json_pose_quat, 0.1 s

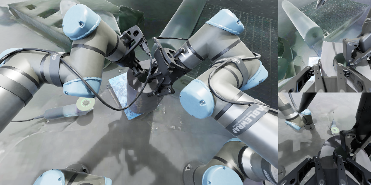R 330 -47 315, -11 59 -80, 95 30 9, 48. L 430 -21 327, 30 -48 -82, -91 -40 -10, 48. Camera 72 2 745, 49 -3 -87, -2 -100 2
{"right": {"position": [0.330, -0.047, 0.315], "rotation": [0.227, -0.547, -0.775, -0.220], "gripper": 0.048}, "left": {"position": [0.430, -0.021, 0.327], "rotation": [0.120, 0.790, -0.536, 0.273], "gripper": 0.048}}

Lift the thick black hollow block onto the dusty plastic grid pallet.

{"right": {"position": [0.330, -0.046, 0.331], "rotation": [0.227, -0.544, -0.776, -0.227], "gripper": 0.008}, "left": {"position": [0.430, -0.022, 0.343], "rotation": [0.119, 0.787, -0.537, 0.279], "gripper": 0.007}}
